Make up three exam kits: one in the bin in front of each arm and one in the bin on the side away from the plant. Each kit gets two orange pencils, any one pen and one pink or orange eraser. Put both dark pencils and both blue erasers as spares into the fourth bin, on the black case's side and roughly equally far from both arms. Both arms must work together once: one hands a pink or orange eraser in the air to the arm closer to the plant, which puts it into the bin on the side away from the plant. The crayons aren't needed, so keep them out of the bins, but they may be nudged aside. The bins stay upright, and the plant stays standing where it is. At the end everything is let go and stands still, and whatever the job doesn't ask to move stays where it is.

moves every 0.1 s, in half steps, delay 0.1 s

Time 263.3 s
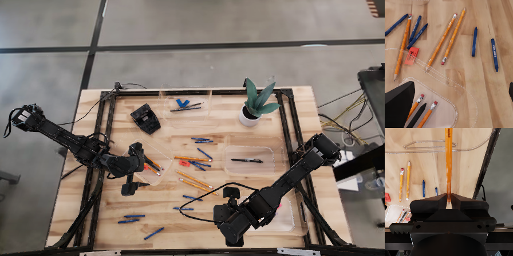C565 R528732259466594495501495400007 L454721305567574493495496400079

R629520478503490500494
R580514493503494500494
R532506500
R506500501
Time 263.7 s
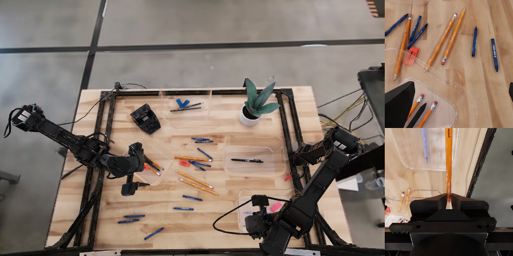C565 R550735254466594495507498400007 L454721305567574493495496400079

hold
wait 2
R502512503
R508544514502504499494
R512578528503510500494
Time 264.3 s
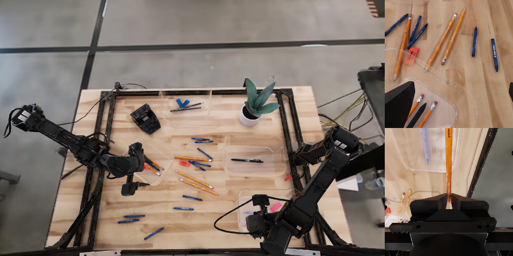C565 R551737255466594496507498400007 L454721305567574493495496400079

R517594539503514500494
R520588542503512500494
R516560530503508500494
R508526514
